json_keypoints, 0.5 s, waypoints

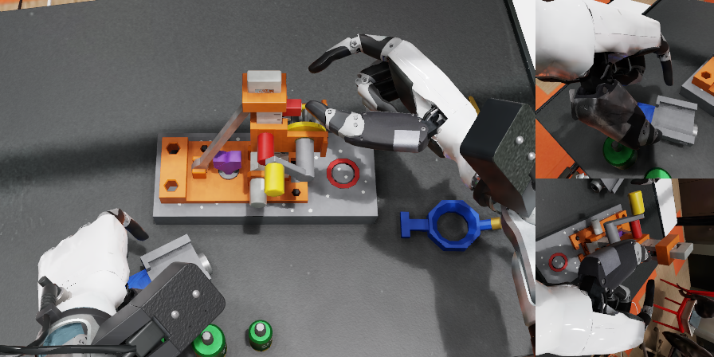R 413 -49 193, 23 96 -16, 97 -23 3, 30, tips 11 82 183, 0 127 183, -11 82 116, -28 85 117, -46 87 119. L 308 111 81, 16 -41 -90, -93 -36 0, 61, tips 6 -63 187, -4 -142 182, -16 -83 118, -33 -83 117, -51 -87 118. Camera 94 36 769, 39 -5 -92, -14 -99 0
{"right": {"points": [385.4, -163.9, 212.5, 388.8, -43.0, 192.6, 437.5, -54.5, 194.4], "thumb": [10.6, 82.4, 183.1], "index": [-0.3, 127.4, 182.9], "middle": [-10.7, 82.4, 116.3], "ring": [-28.1, 84.8, 117.1], "little": [-46.0, 87.2, 119.0]}, "left": {"points": [288.8, 160.9, 188.2, 269.8, 96.7, 80.7, 345.3, 125.7, 80.5], "thumb": [5.9, -63.5, 187.2], "index": [-3.6, -142.4, 182.3], "middle": [-15.6, -83.2, 117.6], "ring": [-33.0, -83.3, 116.8], "little": [-50.8, -87.1, 118.0]}}

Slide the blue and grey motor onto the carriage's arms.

{"right": {"points": [385.5, -163.9, 212.4, 386.0, -42.3, 192.4, 440.4, -55.1, 194.4], "index": [-0.3, 127.0, 182.9]}, "left": {"points": [295.0, 147.0, 156.3, 272.3, 81.5, 48.9, 354.6, 113.2, 48.4], "thumb": [5.9, -63.7, 187.2], "index": [-3.6, -142.2, 182.3]}}
